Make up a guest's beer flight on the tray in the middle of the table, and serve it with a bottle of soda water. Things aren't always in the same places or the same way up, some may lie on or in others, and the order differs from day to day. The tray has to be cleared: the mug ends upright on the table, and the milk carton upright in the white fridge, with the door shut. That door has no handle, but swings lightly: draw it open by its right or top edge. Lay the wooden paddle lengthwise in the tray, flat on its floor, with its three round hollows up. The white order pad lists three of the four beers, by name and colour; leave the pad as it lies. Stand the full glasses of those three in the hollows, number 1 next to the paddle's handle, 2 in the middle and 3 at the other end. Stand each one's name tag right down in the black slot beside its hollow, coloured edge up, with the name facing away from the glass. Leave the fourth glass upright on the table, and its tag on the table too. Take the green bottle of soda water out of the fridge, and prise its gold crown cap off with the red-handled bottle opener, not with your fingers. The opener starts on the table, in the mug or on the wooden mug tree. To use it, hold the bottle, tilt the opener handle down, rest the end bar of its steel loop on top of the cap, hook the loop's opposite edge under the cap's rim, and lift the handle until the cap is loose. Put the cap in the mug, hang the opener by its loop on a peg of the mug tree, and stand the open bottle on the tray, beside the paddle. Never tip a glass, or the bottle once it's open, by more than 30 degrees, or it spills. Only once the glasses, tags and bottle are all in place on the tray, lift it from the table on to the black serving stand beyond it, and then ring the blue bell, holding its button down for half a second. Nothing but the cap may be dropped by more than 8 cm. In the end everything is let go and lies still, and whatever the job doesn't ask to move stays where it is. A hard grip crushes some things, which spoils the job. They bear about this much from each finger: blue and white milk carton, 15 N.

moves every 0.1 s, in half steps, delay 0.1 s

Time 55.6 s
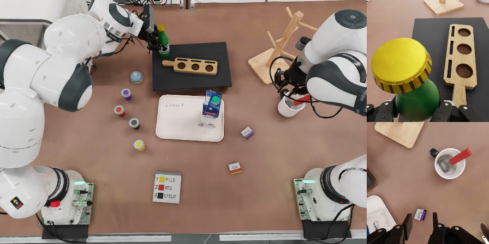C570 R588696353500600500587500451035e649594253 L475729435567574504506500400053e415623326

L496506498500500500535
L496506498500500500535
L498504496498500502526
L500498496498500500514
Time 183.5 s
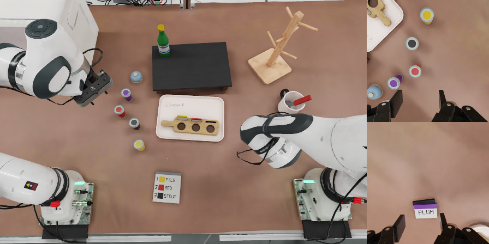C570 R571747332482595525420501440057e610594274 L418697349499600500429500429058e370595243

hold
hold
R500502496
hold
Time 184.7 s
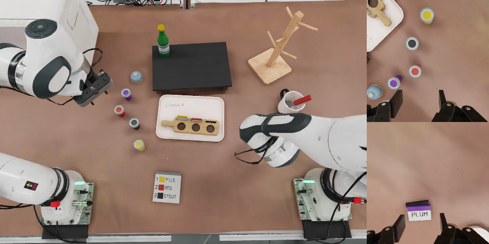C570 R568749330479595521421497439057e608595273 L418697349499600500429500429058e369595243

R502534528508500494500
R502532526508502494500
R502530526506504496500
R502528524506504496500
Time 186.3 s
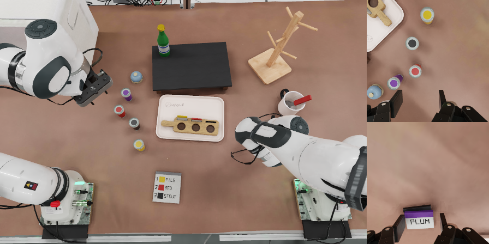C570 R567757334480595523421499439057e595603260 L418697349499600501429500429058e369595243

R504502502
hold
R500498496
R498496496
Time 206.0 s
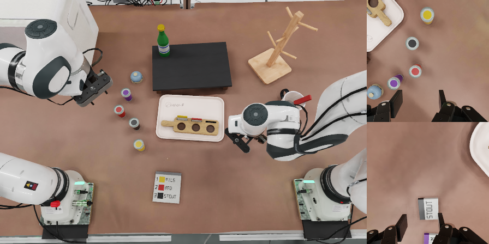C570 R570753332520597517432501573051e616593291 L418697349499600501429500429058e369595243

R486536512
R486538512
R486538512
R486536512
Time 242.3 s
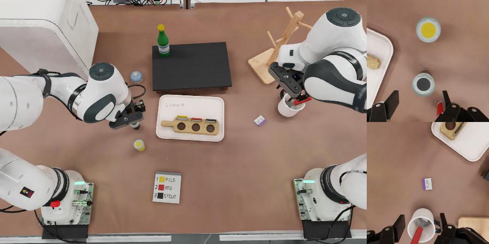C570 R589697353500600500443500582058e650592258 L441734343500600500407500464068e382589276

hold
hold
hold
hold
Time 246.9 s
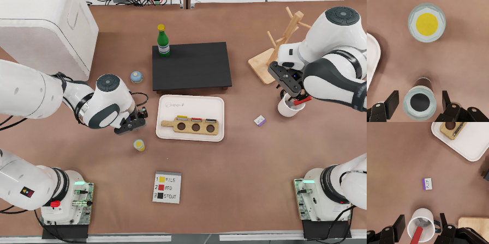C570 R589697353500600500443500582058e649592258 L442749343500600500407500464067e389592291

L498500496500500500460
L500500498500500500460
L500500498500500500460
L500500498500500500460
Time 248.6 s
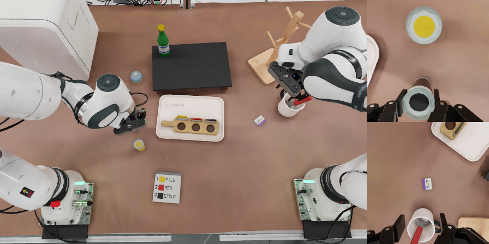C570 R589697353500600500443500582058e649592258 L441746342499600499407498463044e388591287

L568426499502514498490
L590446497500516498490
L600468497498516496490
L606484497496516498490
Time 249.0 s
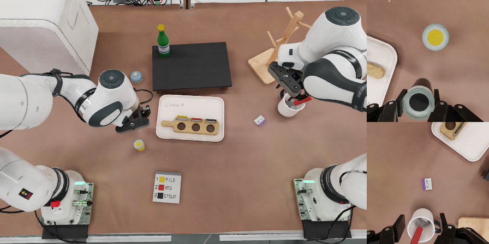C570 R588697353500600500443500582058e650592258 L450735340499600503404500471044e385590280

L608494499494516498490
L608502503494516500490
L612506507494518500490
L616508507494518502490
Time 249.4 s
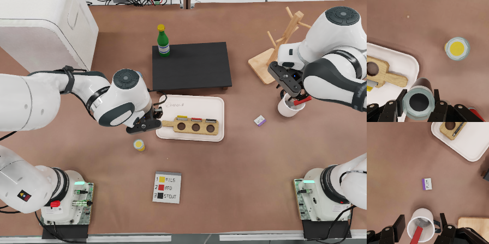C570 R588697353500600500443500582058e650592258 L461732338500600503403501478044e387590281

L614510509492518502490
L616510507494516502490
L616508509494518500490
L614510509494516500490
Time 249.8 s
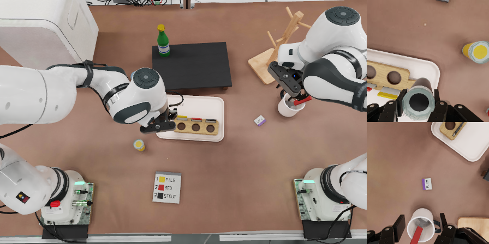C570 R588697353500600500443500582058e650592258 L475730337500600503401500487044e393592286

L614508509494518502490
L614508509494518502490
L614510509494516502490
L616510511494516502490
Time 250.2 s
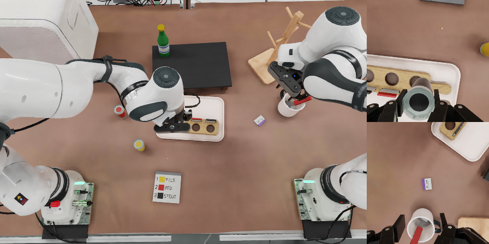C570 R588697353500600500443500582058e650592258 L491727336500600502400500497044e399595292

L616512511496516502490
L614512511496516502490
L616514511496516500490
L618514511494518502490
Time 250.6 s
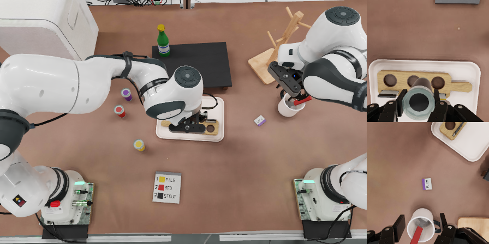C570 R588697353500600500443500582058e650592258 L503725335500600502400500505044e405598296

L608516513494516502490
L600534517494514502490
L588554521496514500490
L566558523496510500490
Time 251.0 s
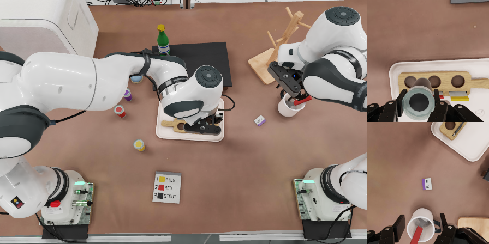C570 R588697353500600500443500582058e650592258 L516724333500600502401500512044e412603300

L544568526496508502490
L528570530496504502490
L522568532
L520558530
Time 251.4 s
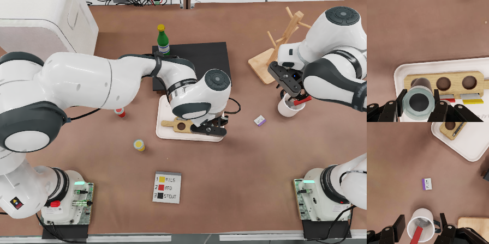C570 R588697353500600500443500582058e650592258 L521731334499600501401499514044e418608304

L520554528
L520550528
L520548528
L520548528
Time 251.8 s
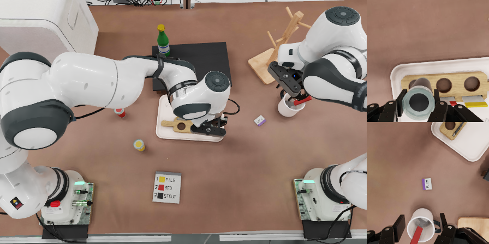C570 R588697353500600500443500582058e650592258 L521735334499600500401499514044e419610305

L520544526
L520544526
L520546526
L520542526
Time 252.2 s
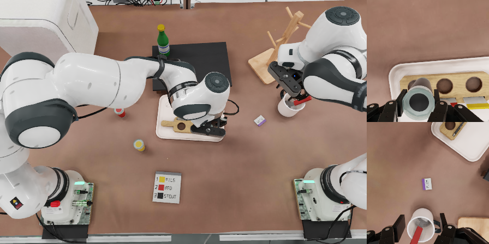C570 R588697353500600500443500582058e650592258 L521737335499600500401499514044e420611306

L520538526
L518534524
L518530524
L518530524
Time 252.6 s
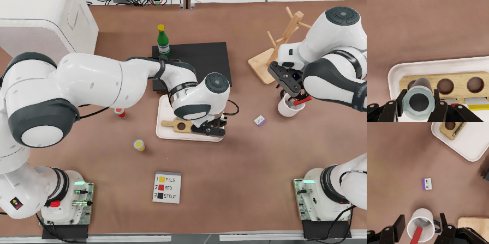C570 R588697353500600500443500582058e650592258 L521738335499600500401499514044e421612307

L518530522
L516528520
L512524512
L506516506
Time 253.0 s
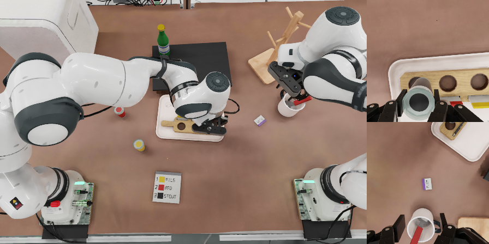C570 R588697353500600500443500582058e650592258 L523741338499600500401499514044e422614308

L502504500
L498496498
L496490498
L496490498
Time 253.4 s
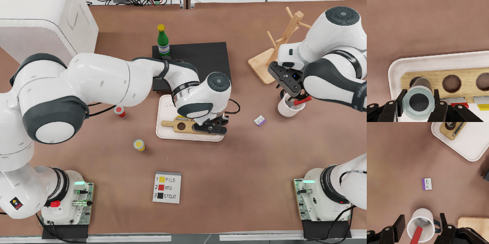C570 R588697353500600500443500582058e650592258 L524743339500600500401500515044e423616309

L494492498
L492492498
L492492498
L492494498
L490496498
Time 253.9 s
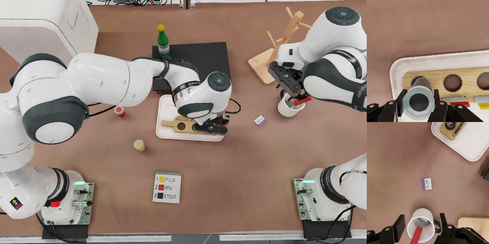C570 R588697353500600500443500582058e650592258 L524742339500600500401500515044e423616309

L490498496
L490500496
L490500496
L494500498
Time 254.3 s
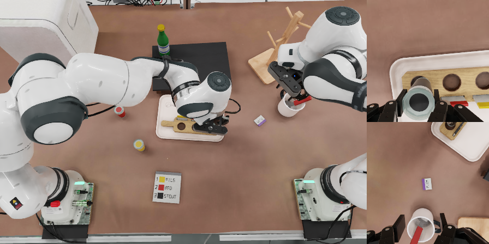C570 R588697353500600500443500582058e650592258 L524742338500600500401500515044e423615309

L496500500
hold
hold
hold
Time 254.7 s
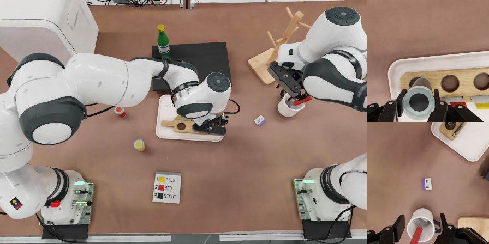C570 R588697353500600500443500582058e650592258 L523742338499600500401499515044e423615309

L502502502
L504504502
L506506502
L508506502
L512508502
L514510502
L516512504
L518512504498500498490
L520514504
L522516504
L522516504
L522516504
L522516504
L522516504
L520514504
L518512502
L514510502
L510506500
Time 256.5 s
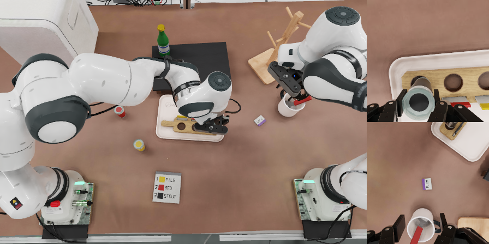C570 R588697353500600500443500582058e650592258 L525744339500600500401500515044e424617310

L504510498
L502512498498500500490
L502516498
L502518498
L502522498
L502526498496498502490
L502530498
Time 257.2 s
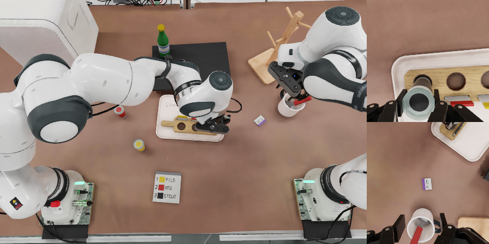C570 R588697353500600500443500582058e650592258 L526744340500600499401500515044e425618310

L502534498
L502534498
L502534498
L500534498
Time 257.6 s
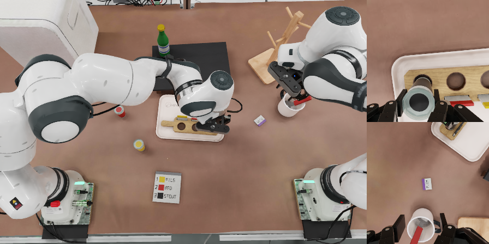C570 R588697353500600500443500582058e650592258 L526744340499600499401499515044e425618310

L500534498
L500534498
L500534498
L500534498
L500534498
L500528498
L500524498
L500518498498500500490
L500512498
L498506498
L498500498500500500490
L498494498
L498488498
L496488494502500502490
L492488492
L488494488
L486498486
L484498488
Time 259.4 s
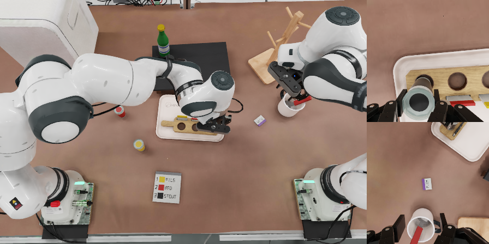C570 R588697353500600500443500582058e650592258 L527743339500600499401500515044e425618310

L484498490
L484498492
L484496494
L484496494
L484496494
L484496494
L484496494
L484496494
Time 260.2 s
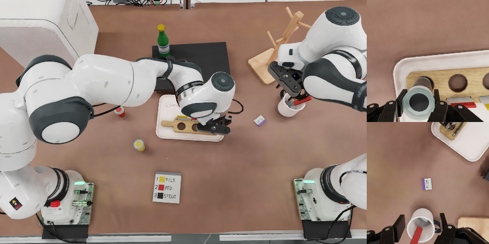C570 R588697353500600500443500582058e650592258 L527744338499600499401499515044e425618310

L486496496
L488496498
L494496502
L498496504
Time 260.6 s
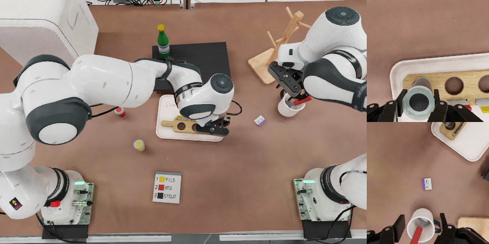C570 R588697353500600500443500582058e650592258 L525744337498600500401498515044e425617309

L504496506
L506496506
L506496504
L506498502
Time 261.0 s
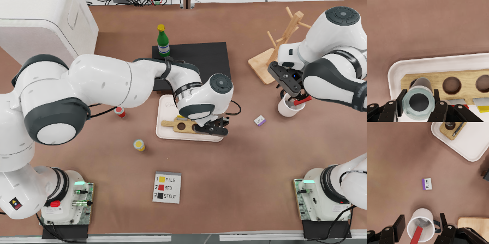C570 R588697353500600500443500582058e650592258 L524743338498600500401498515044e424616309

L506498502
L506500502
L506500502
L506500502
L504500500
L504500500
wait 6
L502504500
L504506502
L506506504
L508508506
L508510506
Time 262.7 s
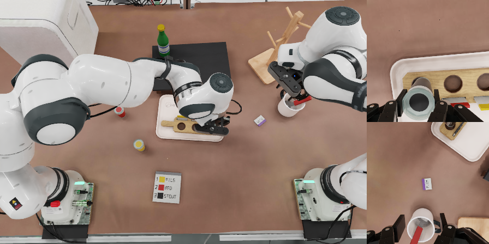C570 R588697353500600500443500582058e650592258 L525742338499600500401499515044e424617309

L508512506
L508512506
L506512506
L504510504
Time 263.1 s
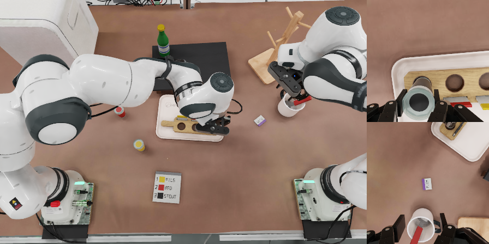C570 R588697353500600500443500582058e650592258 L526743339499600500401499514044e425617309

L502508504
L502508504
L502506504
L502510504
L502510502
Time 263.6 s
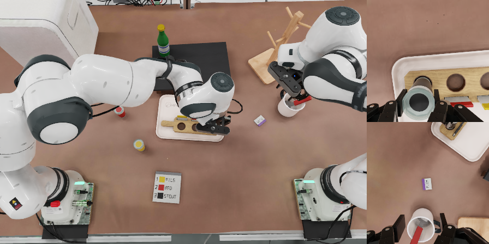C570 R588697353500600500443500582058e650592258 L526744339499600500401499514044e425618310

L502510502
L502510500
L502510500
L502510500
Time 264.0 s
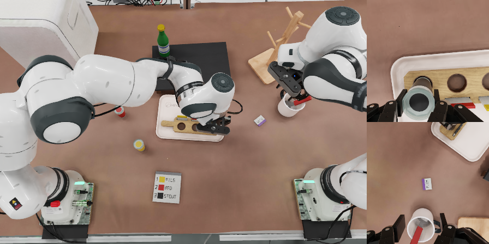C570 R588697353500600500443500582058e650592258 L526745339499600500401499514044e426619310

L502512502498500500490
L502512502
L502512502
L502516502
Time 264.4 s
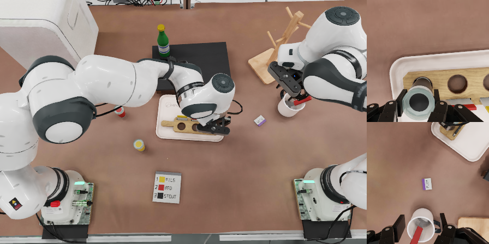C570 R588697353500600500443500582058e649592258 L526746339498600500401498514044e426619311

L502516502
L502516502
L502516502
L502516502
L502516502
L502516502
L502516502
L502516502
L502516502498498500515
L502516502498498500515
L502516502498498500515
L502514502498500500509
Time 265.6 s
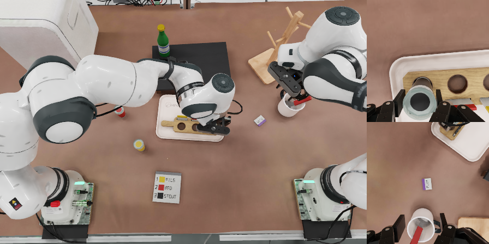C570 R588697353500600500443500582058e649592258 L526747340498600499401498514059e427620311

L504506498
L504496496
L502490496
L500488496
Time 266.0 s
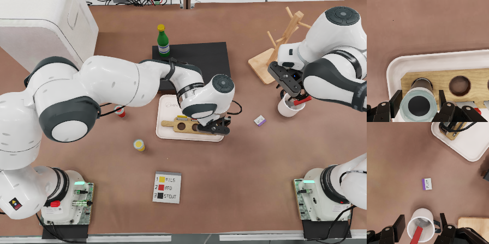C570 R588697353500600500443500582058e649592258 L527750340498600499401498514059e428622312

L498490498
L496490498
L494492498
L494492498
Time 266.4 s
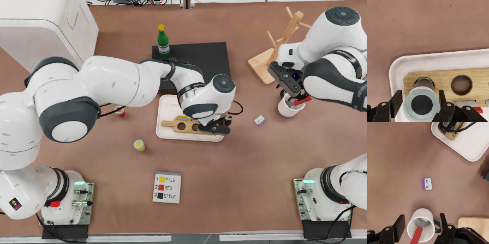C570 R588697353500600500443500582058e649592258 L527749340498600499401498514059e428622312

L492494496
L492470496
L490446496
L468420498498496502510
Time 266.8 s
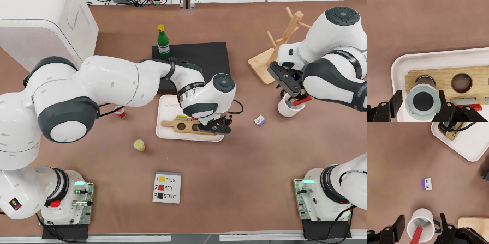C570 R588697353500600500443500582058e649592258 L528746340499600500401499515059e426620311

L448404500498492502510
L422412503498488502509
L402430505498488502500
L392446505496486502500
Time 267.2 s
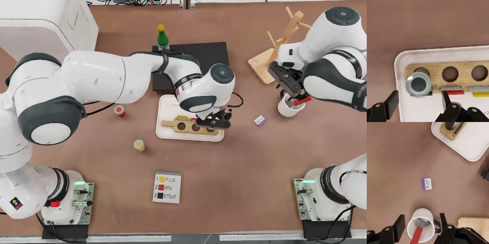C570 R588697353500600500443500582058e649592258 L522733342499600501401499510069e420612308

L410468499496490502500
L412474499496488500500
L414476499498488498500
L408474501498486498500
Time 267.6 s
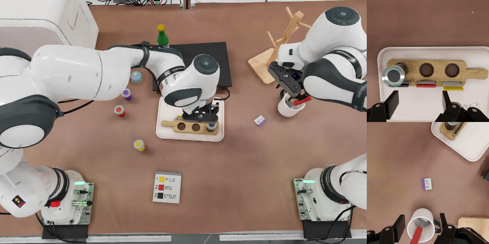C570 R588697353500600500443500582058e649592258 L509728344497600500400497505069e411604304

L424478501498490498500
L420480503498490496500
L416484503500488496500
L406486505500486496500
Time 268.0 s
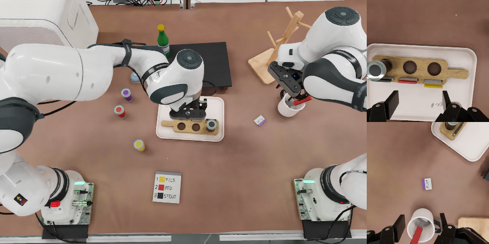C570 R588697353500600500443500582058e649592258 L499725346497600499400497500069e405600300

L420490505500488498500
L418490507500488498500
L416492509500488496500
L408496511500488496500
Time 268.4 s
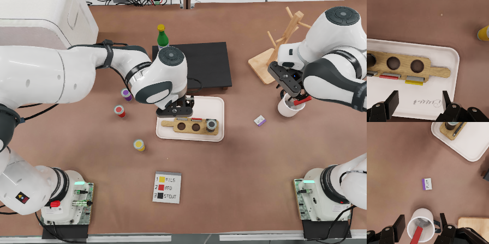C570 R588697353500600500443500582058e649592258 L487724347497600499400497494069e399596295

L422496509500490496500
L418496509502488496500
L418494509502488496500
L410496511502486496500
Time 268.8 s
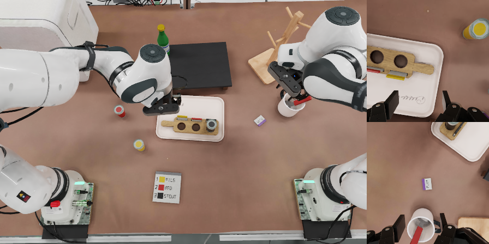C570 R588697353500600500443500582058e649592258 L475724349498600499401498489069e393593291

L424496509502490496500
L422498511502490496500
L418500511502488496500
L410502513502486498500
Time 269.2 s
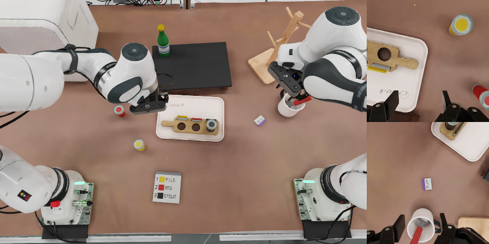C570 R588697353500600500443500582058e649592258 L461724352498600499402498483069e388591286

L426500509502488498500
L426504509502488496500
L424508509502488496500
L416514513502488496500
